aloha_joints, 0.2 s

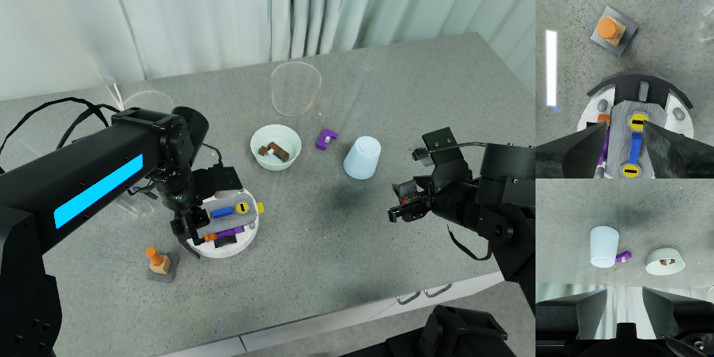R joints -24 44 28 -30 -20 -20, 246 -296 213, 71 6 -70, -9 100 0, 39. L joints -29 112 81 -57 0 53, 319 79 134, -1 0 -100, 99 14 -1, 35. Camera 28 15 713, 50 -15 -85, -26 -96 1
[-0.513, 1.955, 1.416, -1.003, -0.007, 0.918, 0.42, -0.420, 0.768, 0.493, -0.527, -0.357, -0.356, 0.47]

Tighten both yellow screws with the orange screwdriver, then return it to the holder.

[-0.392, 1.795, 1.216, -0.953, -0.004, 0.904, 0.43, -0.420, 0.768, 0.493, -0.527, -0.357, -0.356, 0.48]
